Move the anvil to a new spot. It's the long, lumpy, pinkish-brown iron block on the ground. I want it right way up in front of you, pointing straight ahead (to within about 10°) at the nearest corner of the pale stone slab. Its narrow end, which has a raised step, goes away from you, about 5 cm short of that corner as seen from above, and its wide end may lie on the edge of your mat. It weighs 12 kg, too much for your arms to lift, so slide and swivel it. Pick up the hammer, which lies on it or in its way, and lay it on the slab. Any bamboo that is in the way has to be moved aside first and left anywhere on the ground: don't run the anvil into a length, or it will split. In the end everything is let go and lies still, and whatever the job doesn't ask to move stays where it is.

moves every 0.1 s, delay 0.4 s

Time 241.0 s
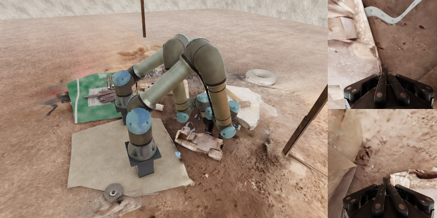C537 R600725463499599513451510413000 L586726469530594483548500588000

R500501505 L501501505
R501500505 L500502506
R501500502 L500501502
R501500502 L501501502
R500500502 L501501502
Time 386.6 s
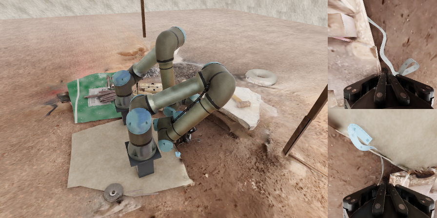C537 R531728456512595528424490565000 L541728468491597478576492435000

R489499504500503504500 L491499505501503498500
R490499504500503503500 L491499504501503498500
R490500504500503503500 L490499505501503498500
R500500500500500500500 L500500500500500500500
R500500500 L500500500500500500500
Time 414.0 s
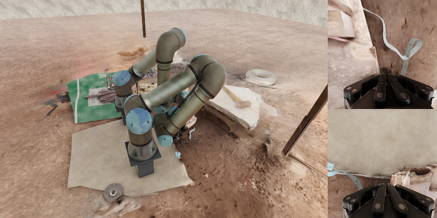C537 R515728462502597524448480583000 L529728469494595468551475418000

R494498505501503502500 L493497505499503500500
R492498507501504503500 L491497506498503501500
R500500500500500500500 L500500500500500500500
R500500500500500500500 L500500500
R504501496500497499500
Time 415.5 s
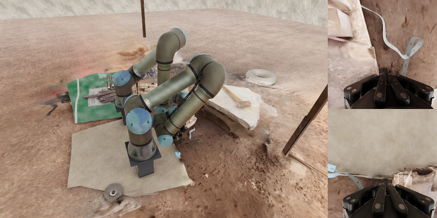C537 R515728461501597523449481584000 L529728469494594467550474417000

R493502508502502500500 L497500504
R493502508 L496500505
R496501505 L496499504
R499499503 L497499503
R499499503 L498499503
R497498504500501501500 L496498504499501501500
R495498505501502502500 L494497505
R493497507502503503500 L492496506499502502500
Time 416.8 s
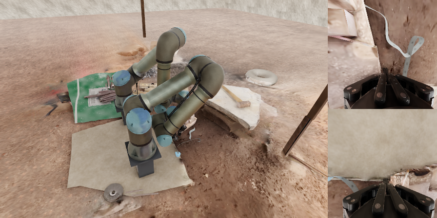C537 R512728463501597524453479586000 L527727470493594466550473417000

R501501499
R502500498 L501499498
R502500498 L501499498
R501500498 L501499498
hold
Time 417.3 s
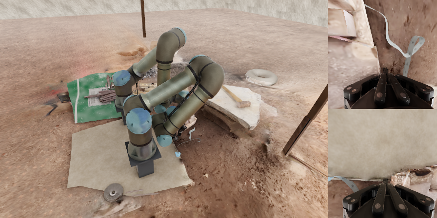C537 R513728463501597524452480585000 L527727470493594466550473417000

hold
hold
hold
R498500503500501501500 L500502501
R496501506501501502500 L499504503
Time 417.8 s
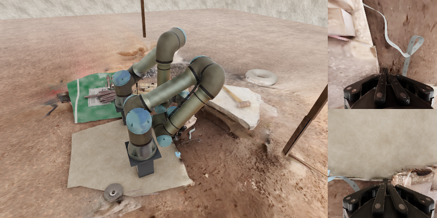C537 R513728462501597524452480585000 L527727470493594466550473417000

R497500506 L499503504
R499499505 L498501504
R500498503 L497500504
R500498503 L496500504
R498498504501501501500 L495498504500502501500
R495497506501503502500 L493497505
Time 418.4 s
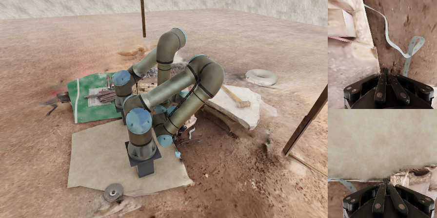C537 R512728463499597525453478585000 L527728470493594466549473417000

R493497507502504503500 L491497506500503502500
R500500500500500500500 L500500500500500500500
R500500500 L500500500
R504501496 L504504497
R508502495 L499502500
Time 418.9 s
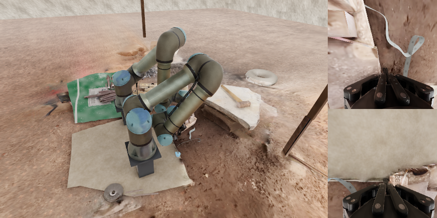C537 R512728464499597524454478586000 L527727471493594465548473417000

R506501496 L500501499
R505501496
R502500498 L500501498
R502500498
hold
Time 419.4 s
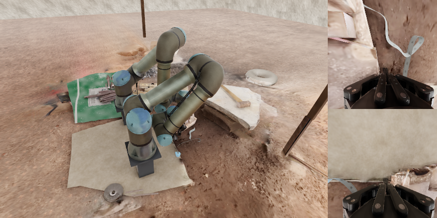C537 R512728463499597524454478586000 L527727471493594465548473417000

hold
hold
hold
hold
hold
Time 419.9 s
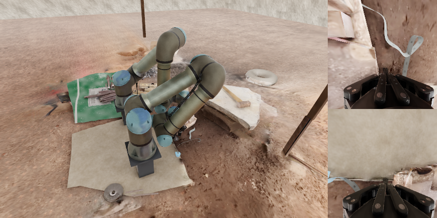C537 R513728462499597524454478586000 L527727470493594465548473417000

R496501505501501501500 L498502501
R492502510 L496504502500500502500
R492502510 L495503503
R496500506 L496500503
R499499502 L497498503
R499498503 L498498503
R497497504501501501500 L496497505500501500500
R495497506501502502500 L493496506500502500500
R493497507502503503500 L491496507500503501500
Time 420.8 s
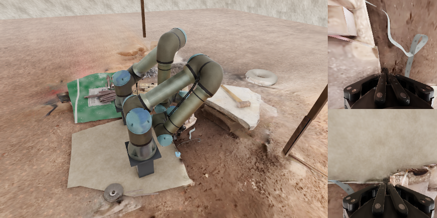C537 R511728465498597525455477586000 L526728471491593466549474417000

R500500500500500500500 L500500500500500500500
L500500500
R498499503 L505503497
L503500499
L503501498
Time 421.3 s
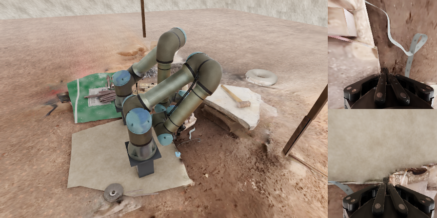C537 R510728465498597525456477587000 L525727471491593465548474416000

R501500499 L500500499
R502500498
R502500498 L501500498
hold
hold
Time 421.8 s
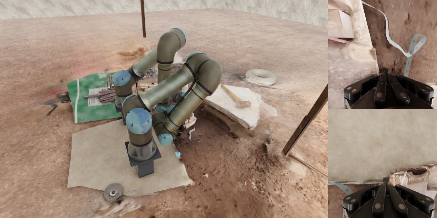C537 R510728465498597525456477587000 L526728470491593465548473416000

hold
hold
hold
hold
R500502500501500501500 L497499502500500501500
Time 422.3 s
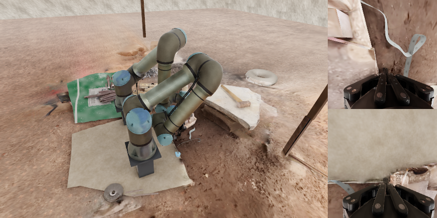C537 R511728465498597525456477587000 L527728470491593465548473416000

R499504500 L494498503
R499503501 L494498504
R500500503 L497497503
R500498504 L499497503
R500498503 L498497503
R498498503500501501500 L496498504500501501500
R497498505501502501500 L495497504
R495497506501502502500 L494497505500502501500
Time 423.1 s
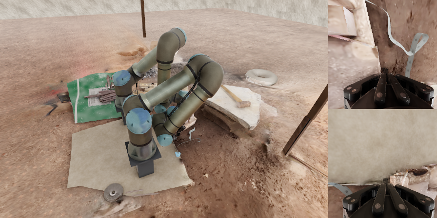C537 R510728465497597526457476587000 L525728471490593465548474416000

R500500500500500500500 L500500500500500500500
R500500500 L500500500
R503500497 L505502497
R505502498 L503500498
R505501496 L503501498
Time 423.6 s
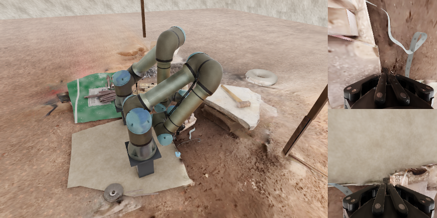C537 R509728465496597525458475588000 L524726472490593465547473416000

R504501496 L500500499
R501501498 L501500498
R501501498 L501500498
R501500499 L501500498
hold
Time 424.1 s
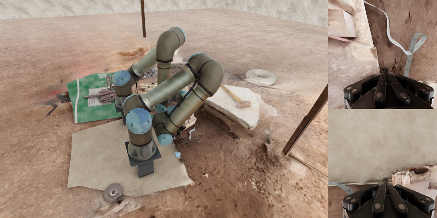C537 R510728464497597525458476587000 L525727471490593465547474416000

hold
hold
hold
R499501503 L499502502
R497503507501499500500 L498503504500501499500
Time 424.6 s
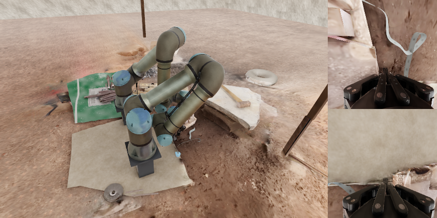C537 R511728463496597525458476587000 L525727470489593465547474416000

R497502508 L497502505
R498501505 L497500504
R499499503 L497499503
R499499503 L498499503
R498498504501501500500 L497497504
R497498504501503501500 L495497505500501501500
R495498505501504502500 L494497506500502501500
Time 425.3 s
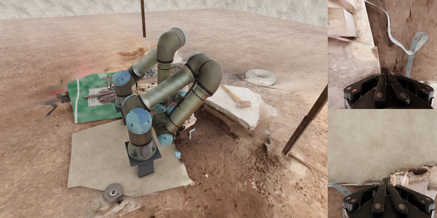C537 R510728465496596526457475587000 L525728472490593465546473416000

R493498506501504503500 L492498506500502502500
R493498506501503502500 L492498507500502502500
R500500500500500500500 L500500500500500500500
R500500500 L500500500
R507501495 L505502497
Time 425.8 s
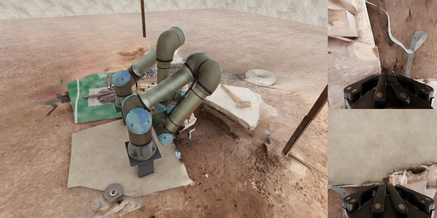C537 R509728466496596526461474588000 L524726472489593464545472415000

R506502497 L504502498
R504501498 L502501498
R501501499 L500500499
R501501499 L500500498
R502501498 L501500498
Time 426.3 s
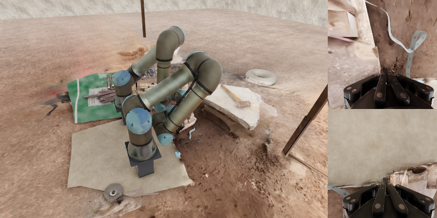C537 R509727466496596526462474589000 L524726472489593464545472415000

hold
hold
hold
hold
hold
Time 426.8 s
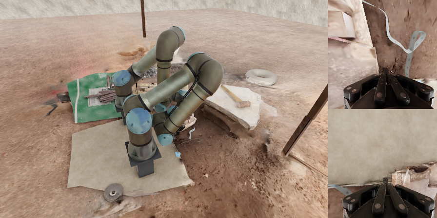C537 R510727465496596526462474589000 L524726471489593464545472415000

R496502503501499500500 L498503501
R493504506 L496506502500500502500
R494503506 L496505503
R498501504 L497501503
R500498503 L498498503
R500498503 L497498503
R499497504500502500500 L496497504
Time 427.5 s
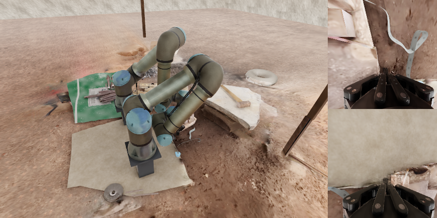C537 R508728466495596527461473588000 L524727472488593464545473415000

R497497505501504501500 L494497505500499501500
R495497507501505502500 L493497506499498503500
R494497507501506503500 L492497507499498504500
R500500500500500500500 L500500500500500500500
R500500500 L500500500500500500500
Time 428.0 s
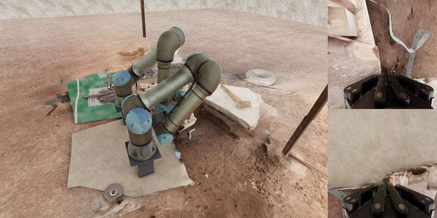C537 R507728467496596526462474589000 L523727473488592464545473415000

L498499502
R502499499 L498498501
R501500499 L500499500
R501500498 L500500499
R501500498 L501500498
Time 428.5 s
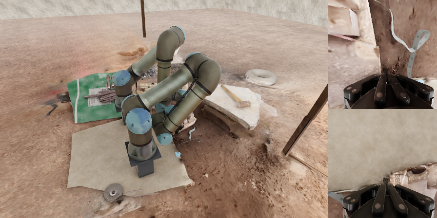C537 R507728467495596527465473590000 L522726473487592463546472416000

R501499498 L501500498
R501499499
hold
R500500501
hold
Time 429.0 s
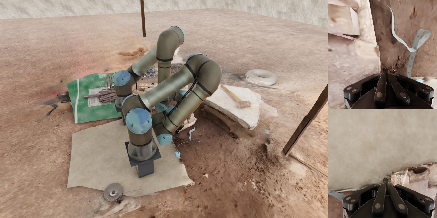C537 R507728466495596527465473590000 L522726473486592462547472416000

R500502502501499499500 L500503499501500499500
R500504504 L501507499502500499500
R500503504 L500505500
R500501504 L499502502
R499498503 L499498503
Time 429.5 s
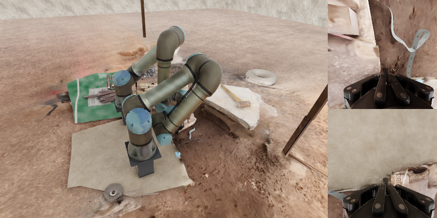C537 R507728466496596527465473590000 L522726473486592462547472416000

R499498503 L498498504
R497497504500502501500 L496497505500499501500
R495497505501505503500 L494496506499499502500
R494497506501506504500 L493497506499498503500
R495498506501506503500 L493498506499499503500
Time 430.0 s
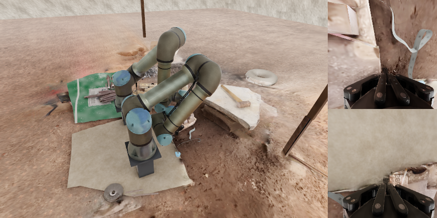C537 R507728468496596527464473589000 L522727473487592464546473416000

R496499504501503501500 L495500504
R500500500500500500500 L500500500500500500500
R500500500 L500500500
R503501497 L504502497
R503501498 L502501498
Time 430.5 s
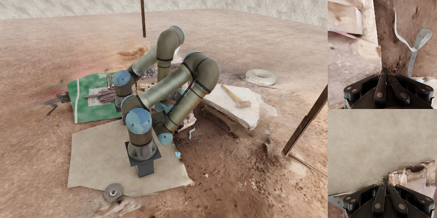C537 R506728468495596528470472591000 L521726474486591462548473417000

L503501498
R500500499 L500500499
R501500498 L501500498
R501500498 L501500498
hold
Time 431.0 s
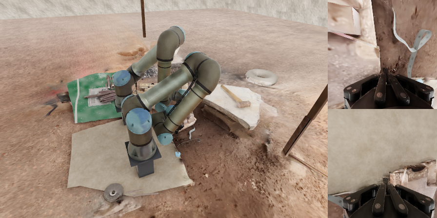C537 R506728468494596528470472591000 L521726473486591462548473417000

hold
hold
hold
hold
R502495494 L503495495
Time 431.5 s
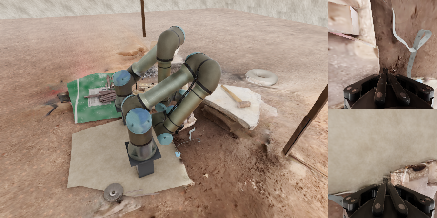C537 R507728468494596528470472591000 L522726473486591462548473417000

R504490489 L505490489
R505477488 L506477487
R505468490 L505467489
R505461492 L504460492
R505461492 L503460492
R504469495 L502469494
R503477496 L502477495
R501490498 L501490498
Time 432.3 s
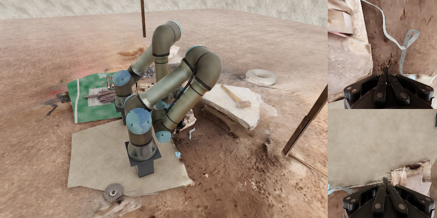C537 R508719463494596527470472591000 L523718469486591462548473417000

R501496499 L500495499
hold
hold
hold
hold
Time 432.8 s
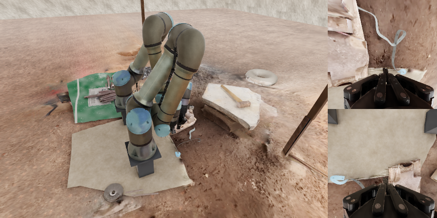C537 R509708461494596528470472591000 L524707466486591462548473417000

R508494498498500499540 L504493509502501499540
R516489495496500498540 L508487517505501498540
R532479490492500497540 L516475534511501496540
R541474486490500497540 L521467544515501494540
R551467484487500497540 L525460553517502493540
R551466483487500497540 L525459554518503493540
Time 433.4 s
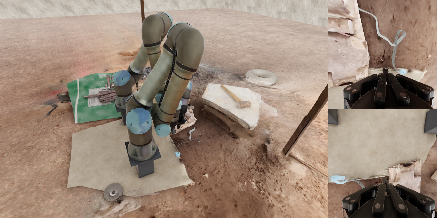C537 R510707461494596526470473592008 L525706468486592463548474416006

R546469485488500497536 L522463548516502494540
R539474487490500498524 L520468542514502494528
R526483491493500499512 L514478529509501496517
R519487494495500499500 L510484521507501497505
R508494497 L504493509503500499500
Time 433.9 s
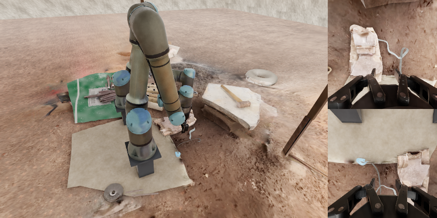C537 R530695454499600509469491595070 L534690489494599487544491410065

R505496499 L502497504
hold
hold
hold
hold
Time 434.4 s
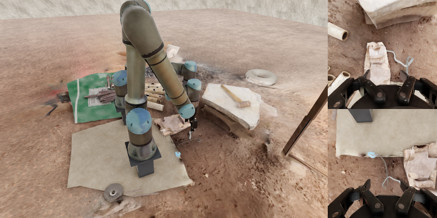C537 R540688451500600500469500595088 L539682500499600500542500409088

hold
hold
hold
hold
hold
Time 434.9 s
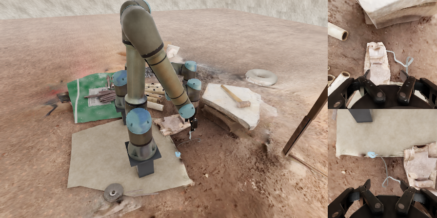C537 R540688451500600500469500595088 L539682500499600499542500409088

hold
hold
hold
hold
hold
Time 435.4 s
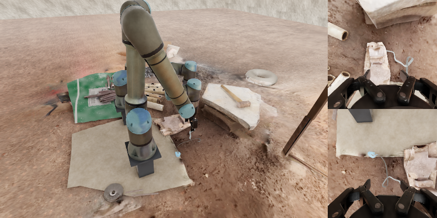C537 R540688451500600500469500595088 L539682500499600499542500409088

hold
hold
hold
hold
hold
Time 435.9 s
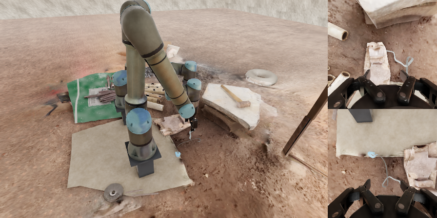C537 R540688451500600500469500595088 L539682500499600499542500409088

done
